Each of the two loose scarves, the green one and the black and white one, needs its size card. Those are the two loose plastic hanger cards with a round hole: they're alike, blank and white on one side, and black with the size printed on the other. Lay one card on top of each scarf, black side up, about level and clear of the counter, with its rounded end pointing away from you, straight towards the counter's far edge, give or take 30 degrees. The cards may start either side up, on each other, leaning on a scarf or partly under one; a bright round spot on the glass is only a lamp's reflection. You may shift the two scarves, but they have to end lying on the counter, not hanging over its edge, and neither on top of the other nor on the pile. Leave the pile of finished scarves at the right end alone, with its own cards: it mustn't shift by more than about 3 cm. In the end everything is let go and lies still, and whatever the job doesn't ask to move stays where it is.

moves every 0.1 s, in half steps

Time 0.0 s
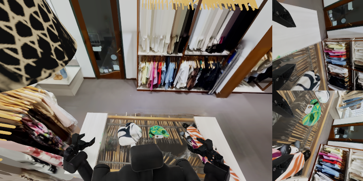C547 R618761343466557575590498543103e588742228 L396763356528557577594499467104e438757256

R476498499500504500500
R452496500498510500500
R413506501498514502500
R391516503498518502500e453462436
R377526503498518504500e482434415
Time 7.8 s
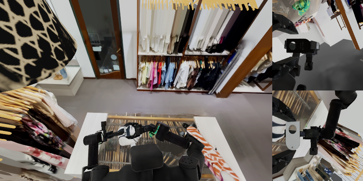C547 R471745355410542508485451586084e606730312 L477743353595470502476418449070e423751276

L522492503500500500462e486494498
L502502496500500502462
L496504498500500502470
L500502498500500500486
L500502500500500500486
L500502500500500500486
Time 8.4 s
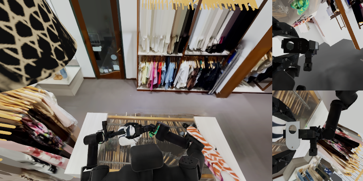C547 R471745355410542507484451586084e606730312 L479742354596471502476418449047e422750276

R502500500500500500518
R502500500500500500518
R504498500500500500516
R504498498500498500508 Le478490497
R529488495493500511500 L494508501496502514490e460478501
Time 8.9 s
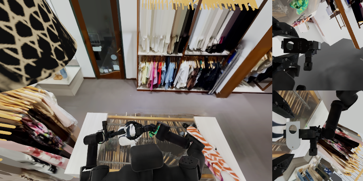C547 R472744355409540507485452586101e608729310 L479743354596472502477417449047e419749277

R553480494483502522500 L484518500490502531490
R593486497472504531500 L487518508488502547490
R616488494465502540500 L492522517487502557490
R629506496461500540500e550506405 L497522522488500563490
R628518493459498539500e528516417 L504522521490500563490e417408552
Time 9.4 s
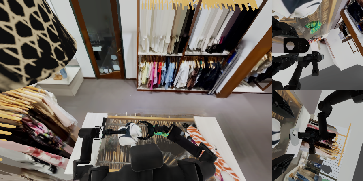C547 R497738353400508498496474596101e620729294 L478751356599514502514409460047e409740283

R626528493459496541500 L498534520483496570490e418396559
R626538493459494539500 L495540524480494578490e427384568
R593538495468494528500 L495542526479490588490e433368572
R563530496479494522500 L490544529478486596490e442360578
R529514497491496511500 L482550530477480604490e458362581
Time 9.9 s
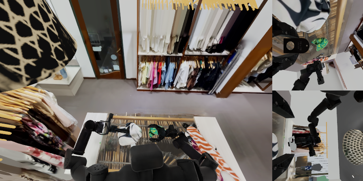C547 R521743351402480494494499600101e620734284 L483758359585553501550420467047e400723294

R508510501 L474556529474474612490e481376586
L469560524474472616490e505396589
Re497506494 L468560516474470616490e529416594
Re497506494 L469558506474470616490e550430601
L478552497478474610490e572442605
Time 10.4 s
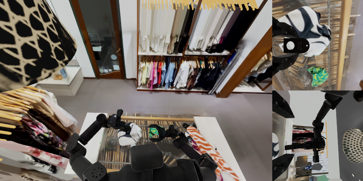C547 R521744352402479494494500600101e619734284 L480770367533594504594468489047e402710309

R498500496 L487536490483484587490e570454587
L503516490491494553490e555464561
L500502498497496522490
L498498496
L495498495
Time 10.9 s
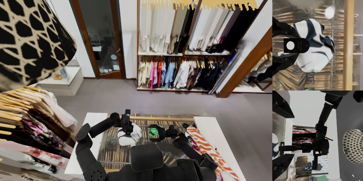C547 R521744351402479494494500600101e619735283 L480773366501600502600499495047e412704320

L495500493
L495500493
L495500493
L496500498
hold
hold
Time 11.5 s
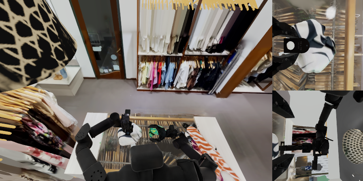C547 R521744351402479494494500600101e619735283 L480773366500600500600500495047e412704321

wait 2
L501514508
L502528516
L506552521
L507568523e524494517
L506562513e518486516
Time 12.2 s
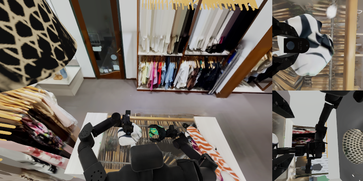C547 R521744351402479494494500600101e619735283 L481784370501600499600499496047e415704323

L499538510
L501520506
L502516500
L502512498500502500514e501486506
L504508497500502500508e501480506
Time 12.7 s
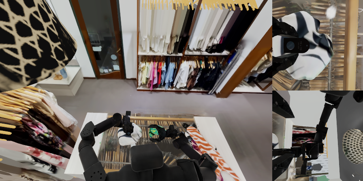C547 R521744351402479494494500600101e619735283 L480789371500600500600500496051e417703324

L500500498500500500518
L502496498500500500513
L502484498500500500510
L500470498
L506454487500496498500e484466498
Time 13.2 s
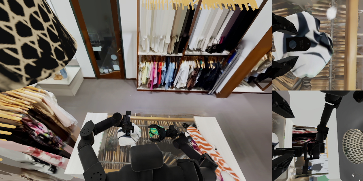C547 R521744351402479494494500600101e619735283 L481785370500600499600500497066e416700324

L513442475502490498500e477462493
L525452430502484500500
L539468392500480500500
L548502367498482498500
L550528369498480498500
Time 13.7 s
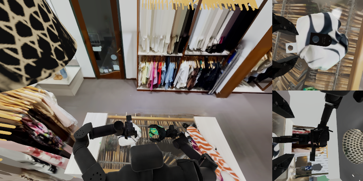C547 R521744351402479494494500600101e619735283 L489778350500600501599499516066e409698320

L534548403498486500500e506522499
L520554438496492500500e511512505
L507530479
L505508493
L504500498
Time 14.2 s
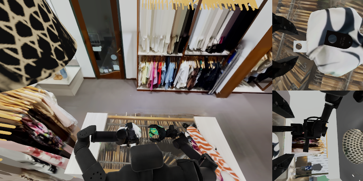C547 R521744351402479494494500600101e619735283 L492785339500600500598500522066e410701320

L504500498
L504500498
L504500498
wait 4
L502514498
L502528496
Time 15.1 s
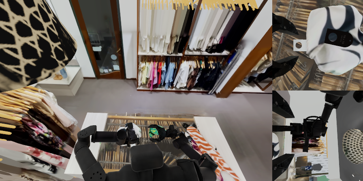C547 R521744351402479494494500600101e619735283 L493787339501600500598499521066e411702320

L499550492
L499564492500502500500e515508508
L499554492e515500510
L494536499
L497520506
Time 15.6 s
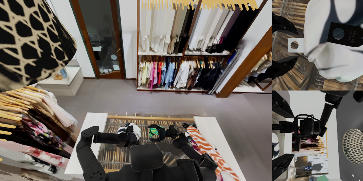C547 R521744351402479494494500600101e619735283 L493798338501600501598499520066e413704321

L496516502
L498510500500500502487
L498506500500500502487e507488509
L498504500500500500478e507484509
L500504500500500498481
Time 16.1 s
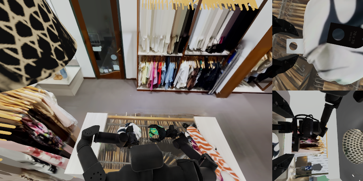C547 R521744351402479494494500600101e619735283 L492799338500600501598500520054e414703322

L500504498500500498475
L500500500500500500482
L500500500500500500486
L500500500500500500486
L500500500500500500486
L498502500
L498504500498498500490
L498500498
L498496496
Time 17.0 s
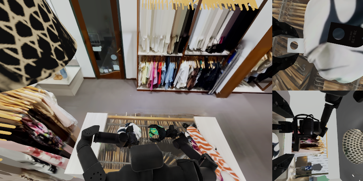C547 R521744351402479494494500600101e619735283 L493798338501600500598499520047e414703322

L502498484
L503498474e503490506
L504500466e505492507
L504498466
L503480472
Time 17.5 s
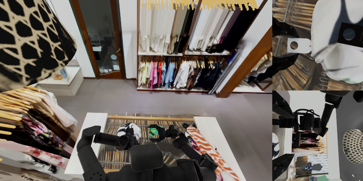C547 R521744351402479494494500600101e619735283 L494797331501600500598499521047e413702322

L503462476
L503446492502502486490
L501442506503502472490
L492424519503500456490
L489406525505502444490
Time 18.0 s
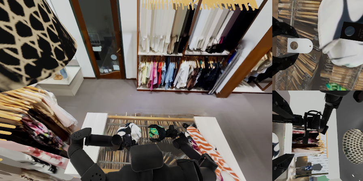C547 R521744351402479494494500600101e619735283 L497785328521598500597480516047e403697315

L481398542509500441490
L480400548509500441490
L479406558507498440490
L480408562507498440490
L486414567509498443490
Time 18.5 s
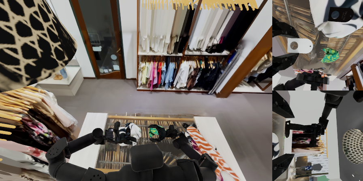C547 R521744351402479494494500600101e619735284 L497757339574567503566426509047e385690291

L494418570511498443490
R466500516 L516434566509500443490e508528515
R434500532 L536448565509500443490e521542539
R428492529 L548478538504502454490
R441490521 L545504514502502468490
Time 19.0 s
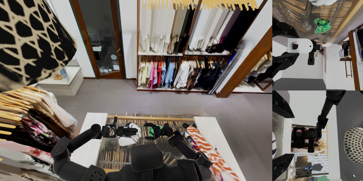C547 R510744355402479494494500600101e613739288 L504742353597524506524403501047e387696294

R469494510 L528508503500500484490
R489496505 L508508499
hold
hold
L500498504
L500498504
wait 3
R480498500
R460496499498500500500
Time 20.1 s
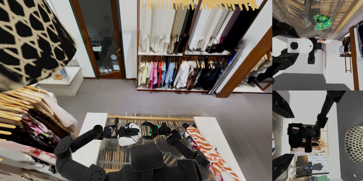C547 R505743357402480494494500600101e611740290 L506743353598520506520402502047e389698296

R456490497
R464490496
R482492498500500500468
R494496497500500500468
R500498498500500500472
